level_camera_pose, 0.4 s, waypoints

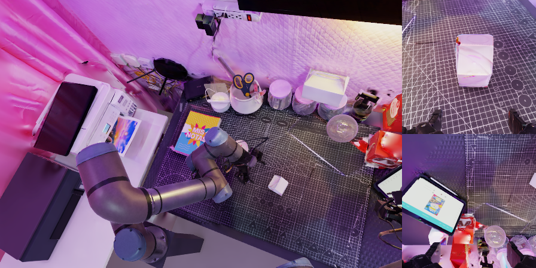R 319 791 77, 17 88 44, -93 0 37, 88. L -47 1156 274, 44 85 -28, -56 2 -83, 88. Camera 1210, -23 90 37, 97 25 0
R580698269517588544407500537088 L488789318544585472444502417088

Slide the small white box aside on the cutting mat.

L489791317544585471445500416088
